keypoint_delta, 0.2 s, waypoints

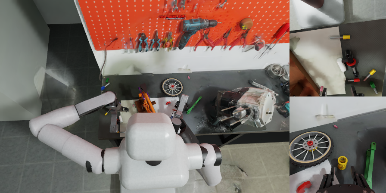R 270 1096 539, 36 49 80, 92 -1 -40, 39. L -148 1060 461, 7 97 21, -100 6 5, 61. Camera 1152, 1 88 47, 100 -1 0

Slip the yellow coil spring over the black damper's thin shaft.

R501501499498500502505501497 L502505506484503464493508483
